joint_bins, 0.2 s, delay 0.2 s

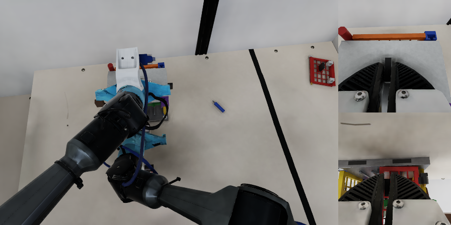R joints 59 122 -79 -66 49 -70, 385 40 46, 76 -7 -65, 9 100 0, 7. L joints -43 110 -91 37 45 -58, 452 22 160, 70 -5 -72, -6 -100 1, 8. Camera 119 -21 686, 41 -5 -91, -13 -99 0

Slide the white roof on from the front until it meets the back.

129 125 134 125 126 133 0 126 128 127 130 131 124 0
